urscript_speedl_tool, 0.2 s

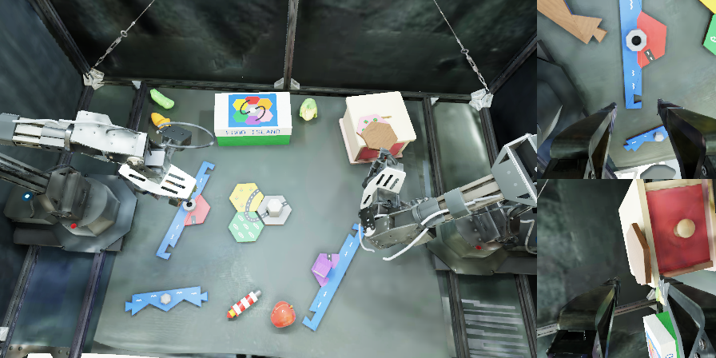R 271 745 392, 25 26 93, -15 96 -23, 37. L -214 739 283, 0 100 0, 93 0 -36, 39. Camera 890, 1 91 41, 100 -1 0

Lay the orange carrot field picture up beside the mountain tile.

speedl(in_tool([0.001, 0.012, 0.003, 0.13, -0.07, -0.07]), a=5) # right
rq_move(77) # right
speedl(in_tool([0.000, 0.000, 0.000, 0.00, 0.00, 0.00]), a=5) # left
rq_move(84) # left
